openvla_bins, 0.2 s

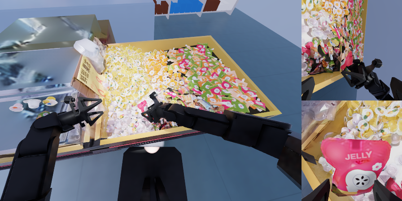R -26 61 529, -77 6 64, 55 -46 70, 54. L -229 32 430, 73 -35 58, 31 -59 -75, 98. Base. Camera 747, 1 -50 -87

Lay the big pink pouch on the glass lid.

115 118 116 145 90 121 122 149 131 134 126 160 109 255 128 128 128
